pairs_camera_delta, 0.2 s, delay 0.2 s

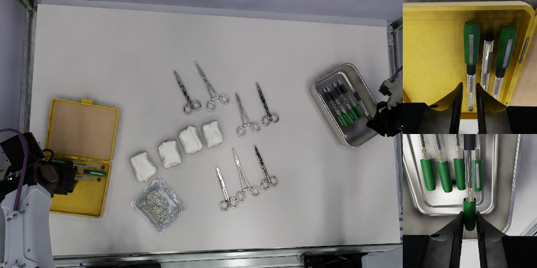R 518 -37 879, -32 -26 91, 87 -46 17, 15. L -348 118 781, -26 9 96, 16 -98 13, 15. Camera 850, 13 -10 -99

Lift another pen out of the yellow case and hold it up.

R: position x=-5 y=-1 z=+19 rotation rx=+0.0 ry=+0.1 rz=+0.8 grip=-15 | L: position x=+0 y=+6 z=+11 rotation rx=-1.9 ry=+0.8 rz=-0.3 grip=+1
